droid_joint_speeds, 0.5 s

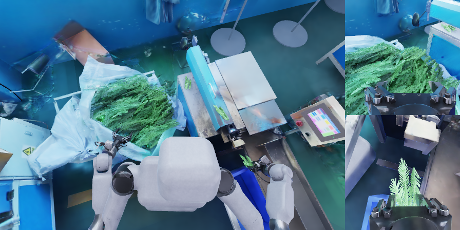R joints -145 51 93 111 8 -20 -61, 90 -544 687, 18 11 -98, 59 -81 2, 40. L joints 120 -70 -70 -136 -27 30 29, 295 328 766, 78 -21 -60, -26 -96 -1, 88. Camera 26 12 1898, 33 0 -95, 2 -100 1

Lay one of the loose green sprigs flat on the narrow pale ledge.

[0.07, -0.64, -0.19, 0.36, -0.04, -0.20, -0.04, 1.00, 0.00, 0.00, 0.00, 0.00, 0.00, 0.00, 0.00, 0.00]
